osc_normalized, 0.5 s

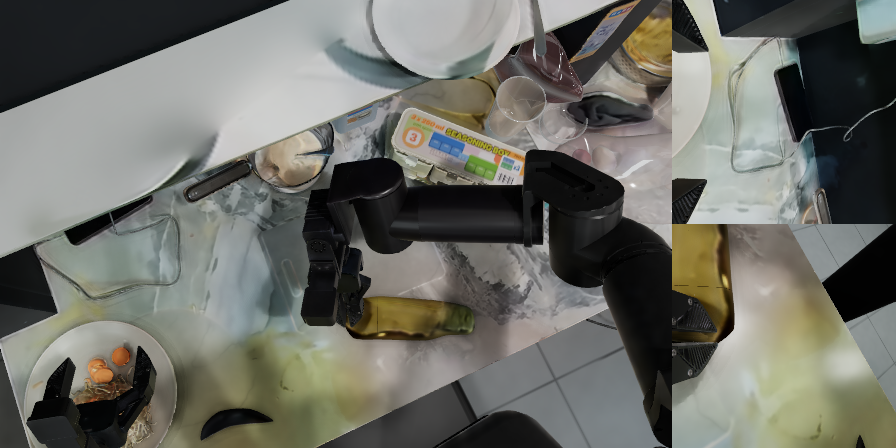R 272 -29 21, -50 6 -86, 45 87 -20, 9. L 376 341 109, 79 -19 -58, -25 -97 -2, 103. Camera 215 20 1021, 21 -10 -97, -41 -91 0

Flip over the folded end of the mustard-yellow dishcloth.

[-0.051, -0.089, 0.338, 0.221, -0.103, 0.001, 1.00, 0.000, 0.000, 0.000, 0.000, 0.000, 0.000, -1.00]
